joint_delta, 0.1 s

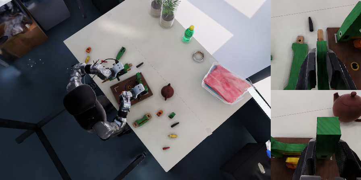R joints -24 -1 21 -18 44 50 -65, 348 -64 75, 85 -16 -49, -19 -98 -1, 26. L joints -29 50 -22 -31 -95 49 60, 316 117 96, 79 -13 -60, -17 -99 0, 14. Camera 107 -282 1257, 15 21 -97, 79 -61 -1

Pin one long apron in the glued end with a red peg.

R508498508514489485509474 L500500500500500500500486
